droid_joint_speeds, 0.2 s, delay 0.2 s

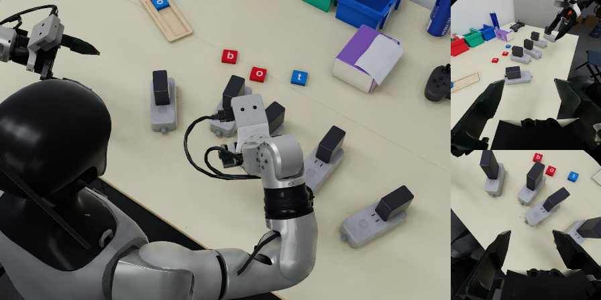R joints -58 -45 16 -11 90 92 -22, 312 -79 129, 42 43 -80, 71 -70 0, 71. L joints -8 63 24 1 -35 28 -79, 272 234 171, 47 -78 -41, -86 -52 1, 84. Camera -134 -335 966, 43 29 -85, 56 -83 0

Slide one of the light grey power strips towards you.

[-0.29, 0.35, 0.48, 0.33, 0.45, -0.24, -0.69, 0.16, 0.00, 0.00, 0.00, 0.00, 0.00, 0.00, 0.00, 0.00]
